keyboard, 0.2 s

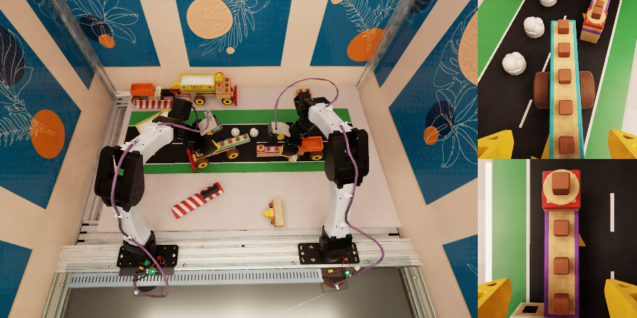R 166 874 567, -46 89 -4, -2 4 100, 66. L -97 827 562, 66 71 24, 34 0 -94, 65. Camera 943, 0 87 50, 100 0 0

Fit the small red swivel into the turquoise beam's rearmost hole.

R> a3 f5 x1 L> d6 f6
